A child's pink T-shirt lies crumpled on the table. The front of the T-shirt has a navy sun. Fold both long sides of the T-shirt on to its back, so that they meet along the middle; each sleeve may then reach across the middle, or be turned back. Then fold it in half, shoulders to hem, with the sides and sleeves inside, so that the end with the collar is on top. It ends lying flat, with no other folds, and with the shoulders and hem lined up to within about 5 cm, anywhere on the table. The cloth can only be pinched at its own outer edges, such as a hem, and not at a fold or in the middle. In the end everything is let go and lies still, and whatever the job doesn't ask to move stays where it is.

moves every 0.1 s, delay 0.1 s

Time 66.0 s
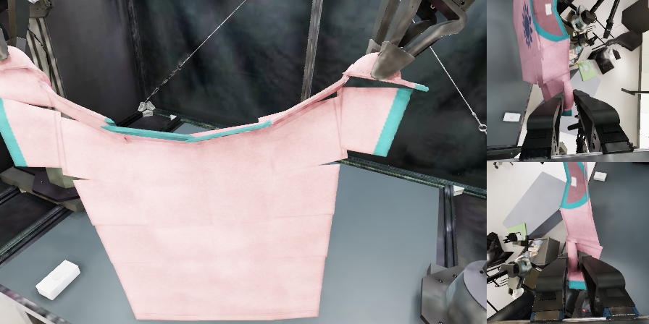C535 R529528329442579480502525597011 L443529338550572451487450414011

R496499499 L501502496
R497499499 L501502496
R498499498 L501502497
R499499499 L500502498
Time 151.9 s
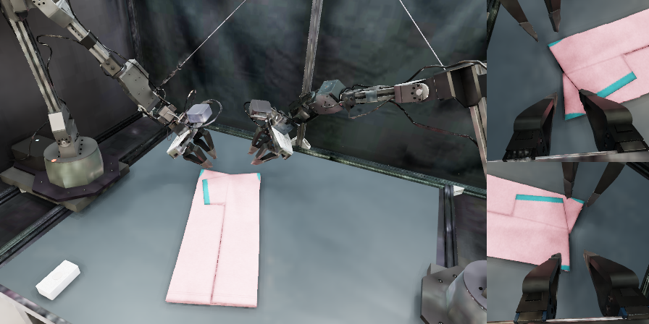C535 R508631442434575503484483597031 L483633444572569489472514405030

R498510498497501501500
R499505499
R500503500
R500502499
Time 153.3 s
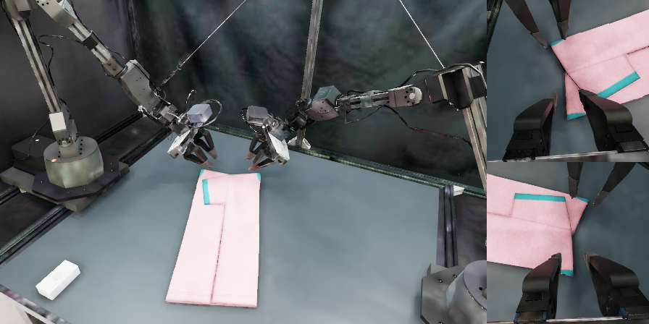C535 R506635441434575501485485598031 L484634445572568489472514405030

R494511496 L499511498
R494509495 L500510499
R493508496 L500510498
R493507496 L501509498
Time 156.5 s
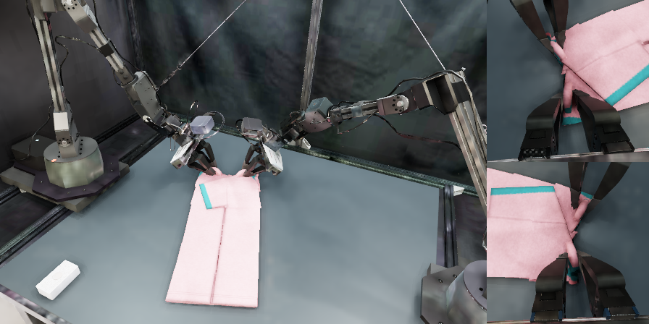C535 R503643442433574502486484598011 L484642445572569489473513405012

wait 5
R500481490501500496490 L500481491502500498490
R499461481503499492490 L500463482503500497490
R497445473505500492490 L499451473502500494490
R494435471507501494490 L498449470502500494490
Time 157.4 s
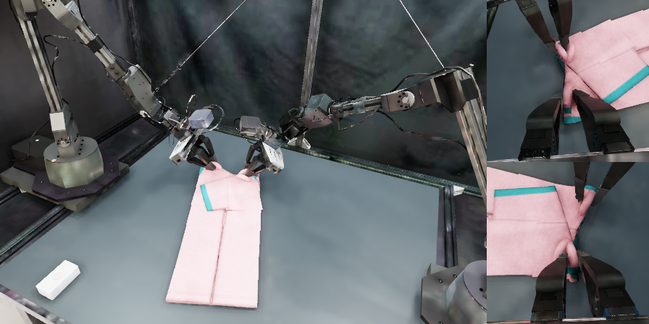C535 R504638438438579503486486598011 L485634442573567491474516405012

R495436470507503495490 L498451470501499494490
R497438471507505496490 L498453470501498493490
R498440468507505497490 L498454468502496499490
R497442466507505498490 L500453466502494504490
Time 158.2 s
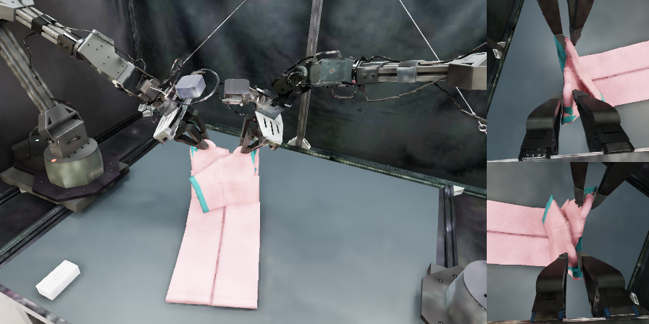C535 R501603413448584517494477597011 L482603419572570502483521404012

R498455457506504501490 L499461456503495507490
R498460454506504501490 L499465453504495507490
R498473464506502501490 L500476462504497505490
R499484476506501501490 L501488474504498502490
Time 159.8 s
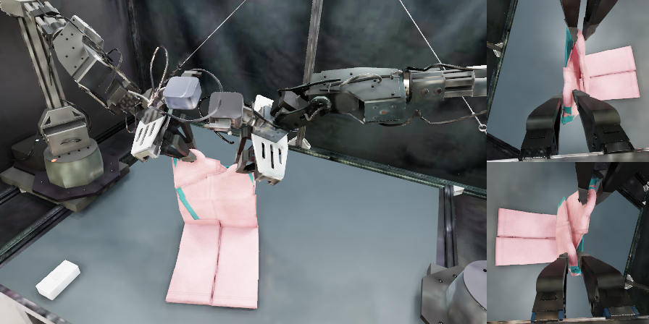C535 R499592379451580535500460592011 L479591388563575519490533406012

R498504489505500502490 L503504483503500498490
R498504489505500502490 L503506484504500498490
R498505489505500501490 L503506484504501498490
R498505490505500502490 L502506484503501498490
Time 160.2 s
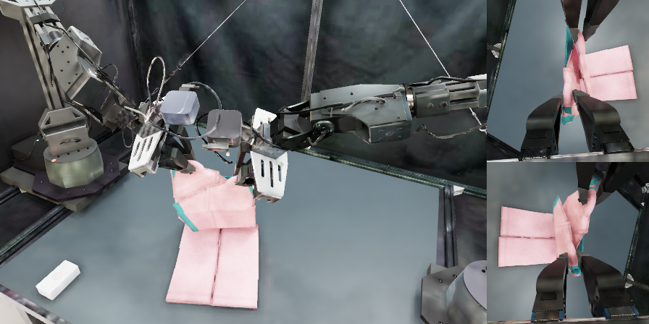C535 R498596374451578539500456590011 L479593383563574522490536407012

R498506490505500501490 L502507485503500498490
R497508489505500501490 L502507484503500498490
R497508490505500501490 L502506484503501498490
R498511489505500500490 L502507484503501498490
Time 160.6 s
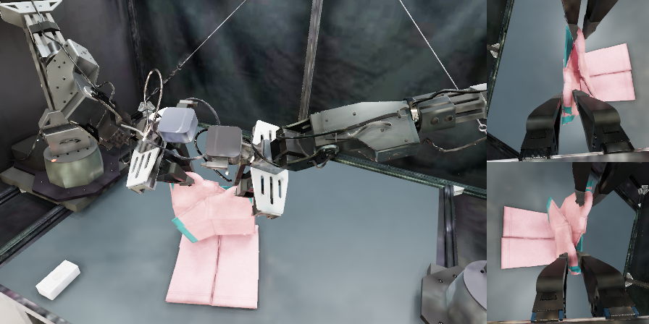C535 R498598370451576543502451587011 L479597379563573525491539408012

R497511490505499500490 L502507485503500498490
R497511489505500500490 L502507485503500497490
R498512489504500500490 L502507485503500497490
R498512489505500500490 L502507485503501498490
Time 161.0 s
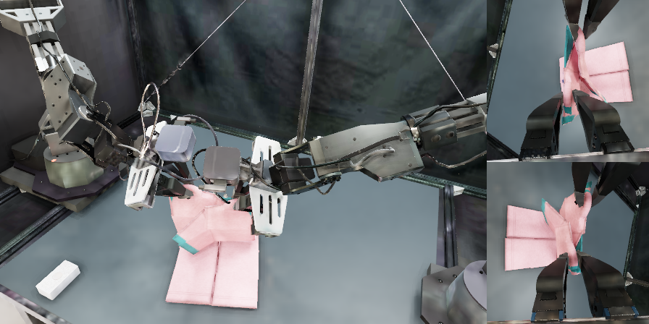C535 R498602365451574546502448585011 L479601375564572528492542410012

R498512490505500500490 L502507485503501498490
R498512490505500499490 L502506485503500498490
R498512490505500499490 L502506485503500497490
R498513490505500500490 L501507486503500498490
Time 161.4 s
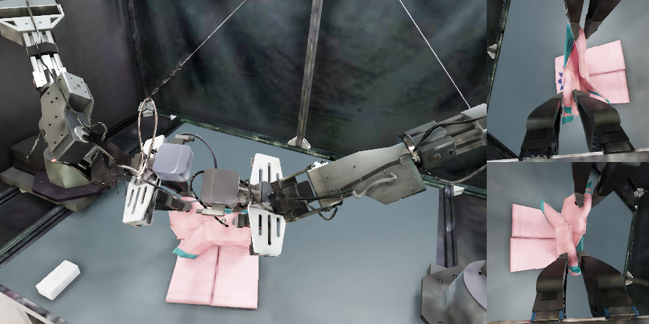C535 R497606361451571550502444583011 L479605370564571530492545411012

R498513490505500500490 L501507485503501498490
R498512490505500500490 L502507485503501498490
R498512490505500500490 L502506485503500497490
R499512491505500500490 L502507485503500497490
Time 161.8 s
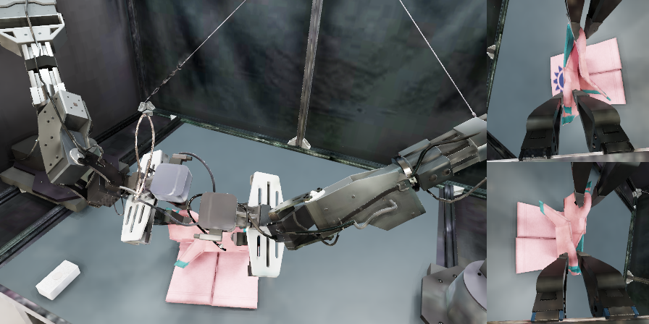C535 R497610357451569553503440580011 L478609366564569533492549413012

R499512491505501500490 L501507486503500497490
R499512491505501500490 L501507486502500498490
R498513491505500500490 L501507486502501498490
R498513491505500500490 L501507486502501498490
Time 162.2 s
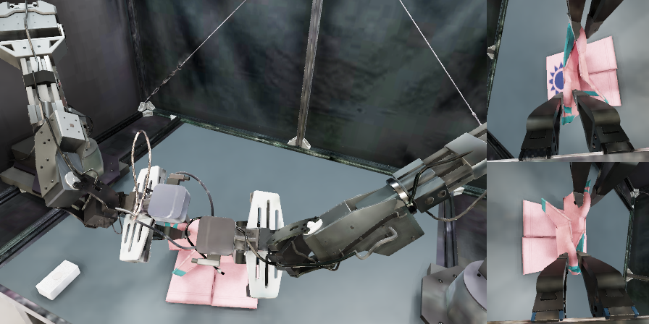C535 R497615353452567557504437577011 L478613363564568536493552415012

R498513491505500500490 L501508486503500497490
R498512491505500501490 L501507486503500497490
R498512492505500501490 L501507486503501497490
R498511492505500500490 L501506487502501498490
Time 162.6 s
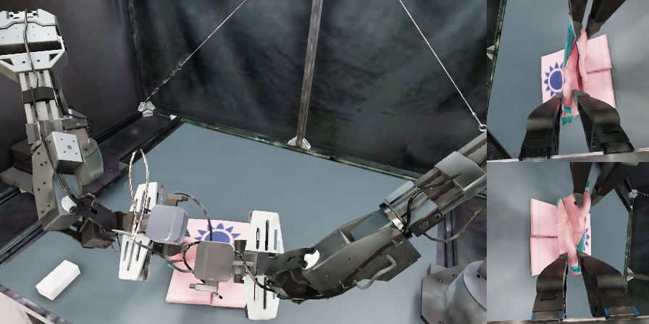C535 R497619349452564560504433574011 L478618359564566539493555417012

R499508495504500500490 L502503490
R498506495504500501490 L502501490501500497490
R498506496503501502490 L501502490
R497507494503500501490 L501502490
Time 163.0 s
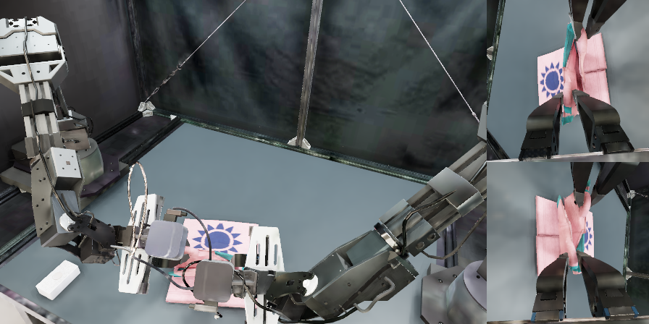C535 R497623347453562563504431572010 L478621356565565540494557418012

R497505495503500501490 L501502491501500498490
R496504496503500501490 L501501492
R496503497503500502490 L501501493501500498490
R495502496502500502490 L501500492
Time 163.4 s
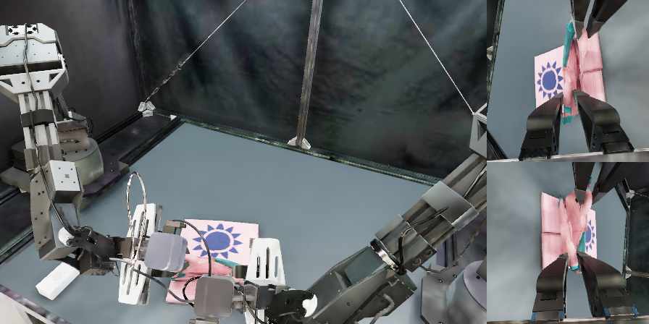C535 R497626345454561565504429570010 L478623355565564542494559419012

R495501496502500502490 L501499492501501498490
R495500496 L501498493
R495500497502500502491 L501499493
R494499497502500503491 L501498493
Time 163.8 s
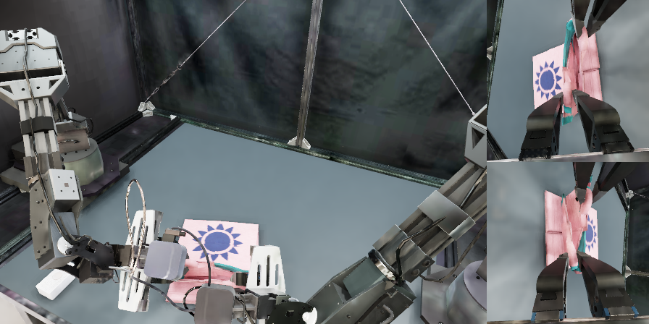C535 R498628344454560566503427569010 L478625353565563543494560420012

R494499498502500503491 L501498494
R494498498501500503491 L502497494500500497490
R494499497 L501497494
R494499497501500502491 L501497493
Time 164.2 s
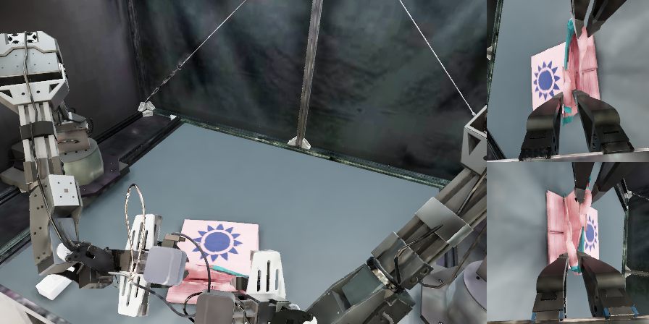C535 R498629343454559566504426568010 L478626353565563543494560421012

R494499497 L501497493500501498490
R494498497502500503491 L501497494
R494499497502500503491 L501497494
R494499497 L501498494501501498490
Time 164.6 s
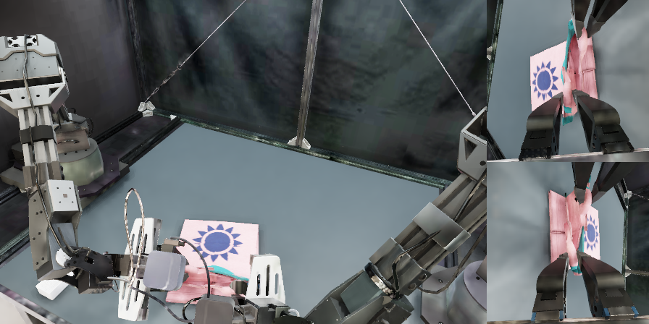C535 R497630342454558567504426567010 L478627352565562544494561421012

R494498497 L501498493
R494498497 L501497494
R495498498 L501496495
R495496499 L501495496
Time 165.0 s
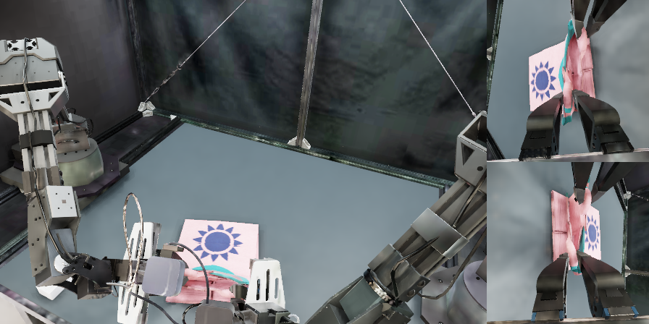C535 R497631341454557568504425566010 L477628351565562544494562421012

R494496499 L501495496
R494495500 L502495497
R494496499 L502494497
R496496500 L501495498
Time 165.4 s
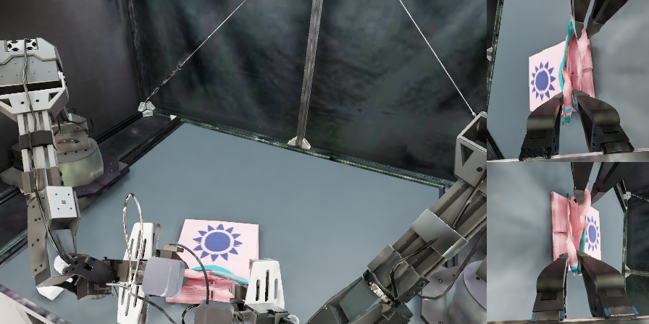C535 R497631341453557568505425566010 L478628350565562544495562422012

R498498500 L500496497
L500497498
L500498499
hold
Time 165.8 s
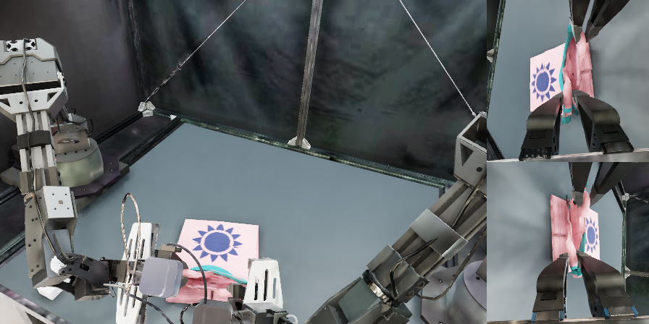C535 R496630341452556568505425566010 L478627350566561544495562422012

hold
hold
R500502500501501500529 L501501501500500500527
R500504500501501500529 L501503501500500500527
R502502497500500500521 L498501499500499500520
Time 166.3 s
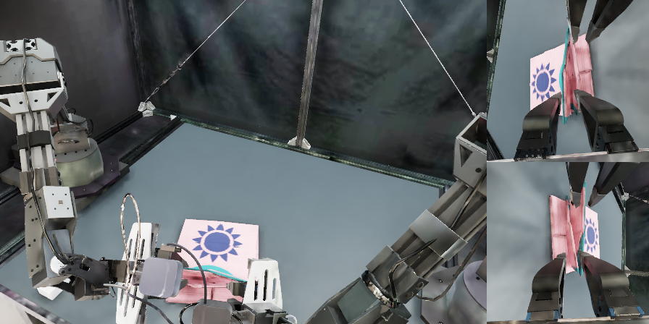C535 R496631341453556568506425566026 L478627350566561543495562422026

R504498495 L495498497
R517481485 L481482496
R530466478 L468466495
R539452481 L464450505
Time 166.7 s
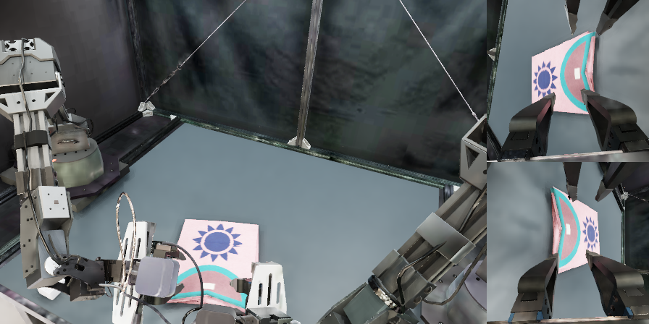C535 R499628338453556568506425566037 L475624350566560545496563422037

R544449491 L466443517
R546447500 L470443529
R546448503 L472445534
R531468504 L482465523
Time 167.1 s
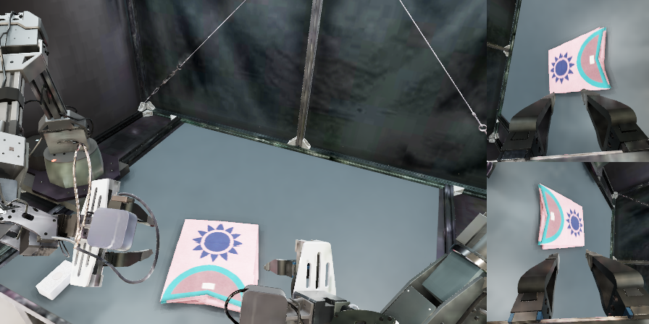C535 R512609333451555568506425566037 L464606355567560544495562422037

R516488503 L490485511
R507501504 L496498505
R504503503 L497501503
R504503503 L498500503
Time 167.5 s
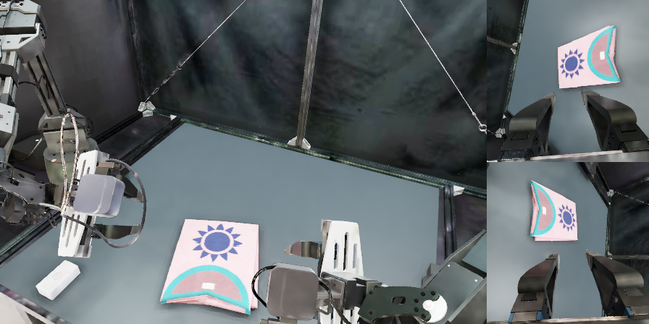C535 R517603333452555568507425566037 L461599358566561544496562421037

R504503503 L498500502
R502502502
R501501501
hold
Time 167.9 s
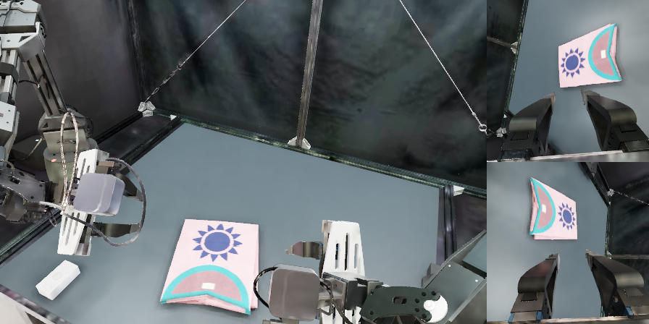C535 R518603334452556568506425566037 L460599359566561544495562421037

hold
hold
hold
hold
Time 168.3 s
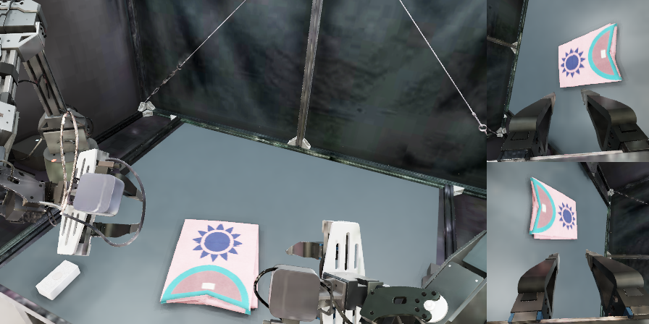C535 R518603334452556568506425566037 L460599359566561544495562422037

hold
hold
hold
hold
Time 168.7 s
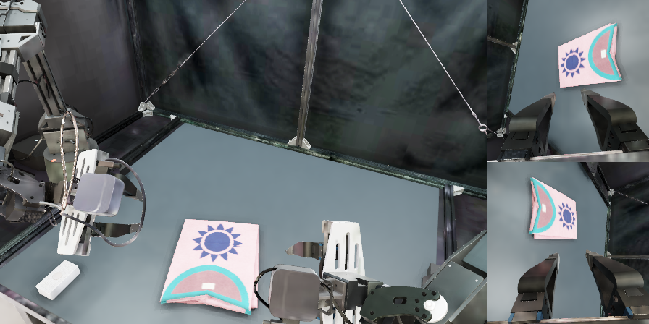C535 R518603334452556568506425566037 L460599359566561544495562422037

hold
hold
hold
hold
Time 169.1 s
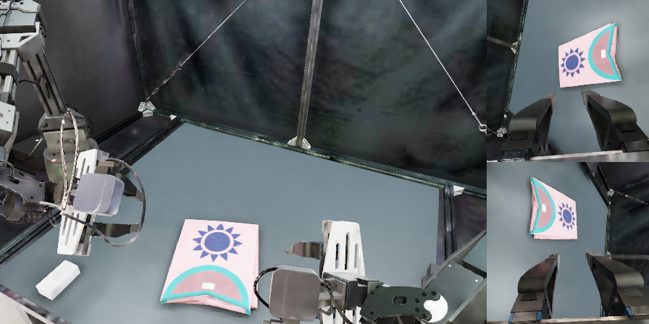C535 R518603334452556568506425566037 L460599359566561544495562422037

done
